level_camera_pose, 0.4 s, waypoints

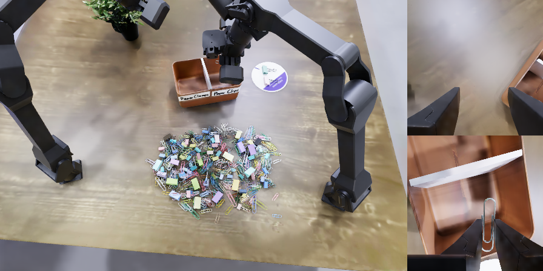R 60 534 451, -20 95 23, 2 -23 97, 7. L -142 430 527, 35 85 40, 75 0 -66, 38. Camera 678, 0 93 37, 100 0 0
R515634363480595523502477597007 L464607382535585540575500434038

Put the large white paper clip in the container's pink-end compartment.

R516647364488598514499486599000 L464608382535585540575500434039
